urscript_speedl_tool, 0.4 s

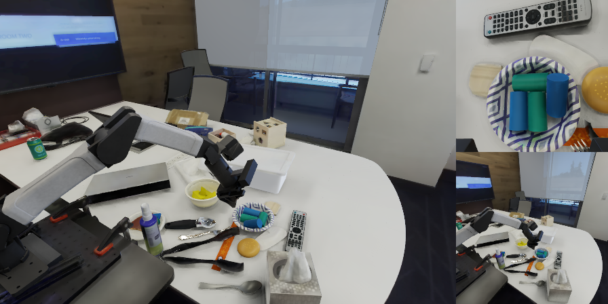R 7 546 672, 52 85 1, -36 23 -90, 35. Camera 648, -1 46 89, 100 3 0

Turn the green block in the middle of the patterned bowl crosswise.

speedl(in_tool([0.002, -0.001, 0.015, 0.00, 0.01, 0.00]), a=5)
rq_move(135)
